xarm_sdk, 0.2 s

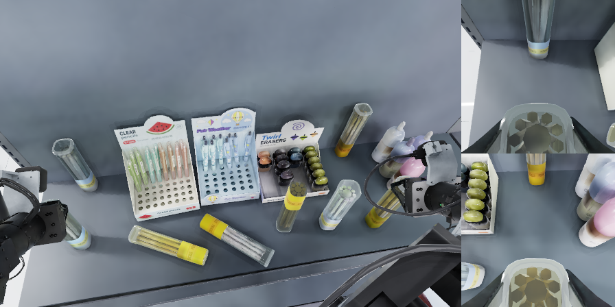R 225 -444 158, 68 1 -73, -2 -100 -3, 38. L 285 265 165, 69 1 -72, 0 -100 -2, 42. Camera -25 -35 708, 58 -10 -81, -17 -99 0
right.set_servo_cartesian([224.7, -443.6, 157.8, -177.4, -42.8, -2.7])
right.set_gripper_position(326)
left.set_servo_cartesian([285.4, 265.3, 164.7, -178.7, -44.0, -0.8])
left.set_gripper_position(362)

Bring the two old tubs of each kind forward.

right.set_servo_cartesian([223.4, -438.4, 161.3, -177.2, -44.4, -2.1])
right.set_gripper_position(0)
left.set_servo_cartesian([284.2, 263.7, 167.0, -178.7, -44.6, -1.9])
left.set_gripper_position(0)
